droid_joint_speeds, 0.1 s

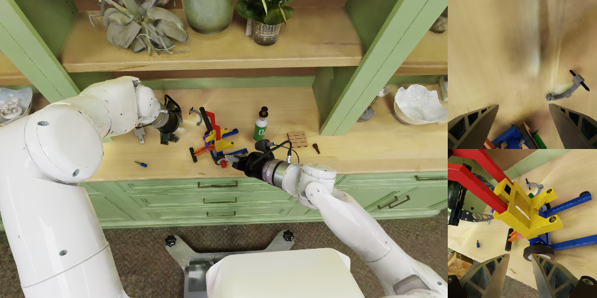R joints -83 -52 62 -118 89 36 -24, 456 13 97, 57 66 -50, 32 -73 -60, 28. L joints -28 -73 79 -70 112 15 30, 594 189 78, 31 -24 -92, 91 -19 36, 57. Camera 85 53 809, 50 -2 -87, -5 -100 0

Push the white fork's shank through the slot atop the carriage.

[0.02, -0.05, -0.04, -0.02, -0.01, 0.01, -0.05, 0.68, -0.18, -0.35, 0.42, -0.36, 0.35, 0.02, -0.55, 0.34]
